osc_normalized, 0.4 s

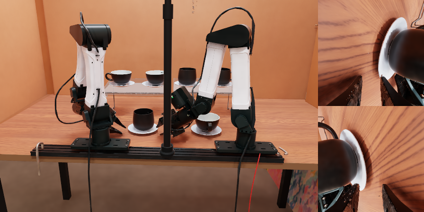R 158 45 30, 52 61 -60, -38 -46 -80, 27. L 165 210 27, 38 -69 -62, 30 -54 79, 26. Camera -806 8 443, 95 5 -31, 5 -100 0

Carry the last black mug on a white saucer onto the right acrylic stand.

[0.003, 0.001, 0.001, 0.000, 0.000, 0.000, 0.47, 0.001, 0.001, 0.001, -0.005, 0.006, 0.001, 0.47]
